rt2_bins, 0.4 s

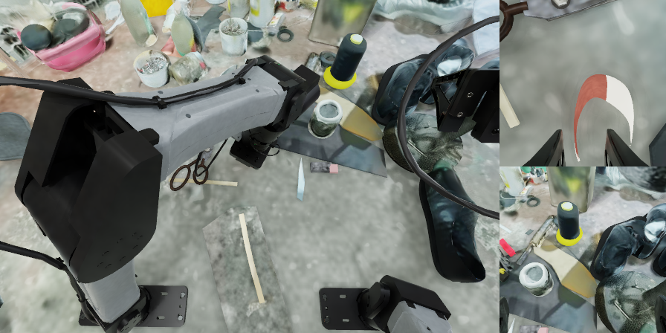R 273 -277 311, 85 -2 -52, -1 -100 2, 98. L 309 18 57, 16 24 -96, 90 -42 4, 30. Camera 56 4 551, 40 1 -92, 1 -100 -1

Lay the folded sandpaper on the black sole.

0 128 128 128 128 128 128 0 126 130 115 135 135 129 176
